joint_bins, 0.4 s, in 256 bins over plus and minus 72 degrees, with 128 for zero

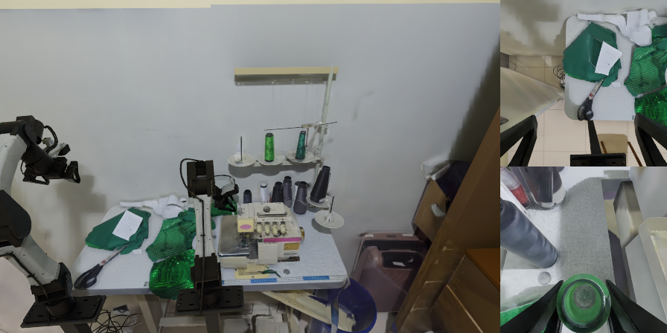R joints 5 145 113 -68 45 102, 453 -303 97, -6 -71 -70, -100 7 1, 39. L joints 13 78 98 -85 6 12, 273 265 396, 44 -1 -90, -1 -100 1, 98. Camera -509 -311 886, 86 -6 -51, -8 -100 -1

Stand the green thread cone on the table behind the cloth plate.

128 129 129 127 129 129 141 128 128 128 128 128 128 255
